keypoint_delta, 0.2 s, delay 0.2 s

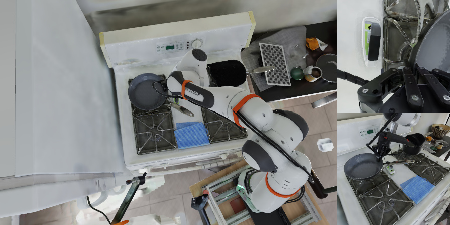R -17 1140 422, -41 91 -9, -89 -42 -18, 9. Camera 1248, 0 97 25, 100 0 0

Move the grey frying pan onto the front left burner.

R509501439492498502507505507
